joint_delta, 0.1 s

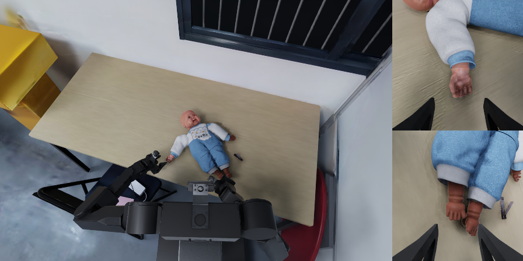R joints 13 22 31 -129 17 16 68, 268 -114 83, 69 10 -72, 63 -57 52, 45. L joints 9 -54 -36 99 45 -17 -21, 389 230 65, 56 -59 -58, -73 -68 -1, 54. Camera -131 -4 1321, 50 3 -87, 2 -100 -2

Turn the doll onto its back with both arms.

R479484499563503493472501 L532551475447475481501501
